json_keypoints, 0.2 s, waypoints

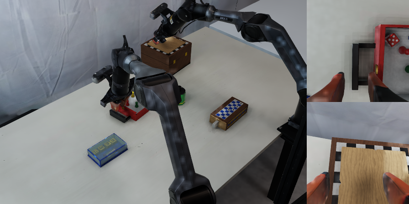R 613 -213 157, 65 -6 -76, 8 -98 16, 60. L 483 130 69, 19 1 -98, 12 -99 1, 26. Camera -301 715 870, 56 -54 -63, -70 -72 0
{"right": {"points": [535.1, -205.9, 248.2, 609.9, -174.3, 151.3, 616.6, -252.6, 163.7]}, "left": {"points": [459.4, 129.4, 186.4, 485.5, 107.7, 69.0, 480.0, 153.3, 68.3]}}

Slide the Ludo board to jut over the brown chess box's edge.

{"right": {"points": [535.8, -204.2, 228.5, 610.5, -172.1, 131.6, 617.5, -250.9, 143.9]}, "left": {"points": [463.6, 127.3, 161.9, 486.5, 106.6, 43.7, 481.3, 152.8, 43.7]}}
